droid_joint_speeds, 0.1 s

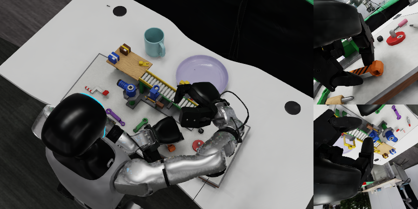R joints -92 -63 120 29 42 -59 -1, 296 -90 258, -33 50 -80, 43 83 35, 24, tips -9 69 131, -8 103 129, -48 45 62. L joints -43 -1 -91 19 53 58 -11, 267 -67 51, 26 24 -93, -67 75 1, 22, tips 6 -74 130, 7 -100 129, -40 -46 63. Camera -286 -384 1383, 42 27 -86, 55 -84 0

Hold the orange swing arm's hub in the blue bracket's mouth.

[0.00, 0.00, 0.00, 0.00, 0.00, 0.00, 0.00, 0.78, 0.000, 0.000, 0.000, 0.000, 0.000, 0.000, 0.000, 0.000, 0.000, -0.17, 0.12, -0.04, -0.36, 0.07, 0.17, -0.28, 1.00, 0.000, 0.000, 0.000, 0.000, 0.000, 0.000, 0.000, 0.000, 0.000]
